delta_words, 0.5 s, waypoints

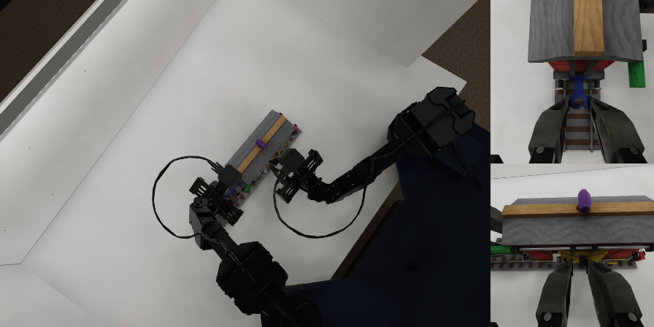R 82 1179 251, -59 64 49, 64 1 77, 17. L -51 1221 184, 31 87 39, 78 0 -63, 27. Camera 1280, 0 98 21, 100 0 0

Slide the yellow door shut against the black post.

R right 15 up 12 near 7 ccw 1 close 1 L tipaway 0 close 27
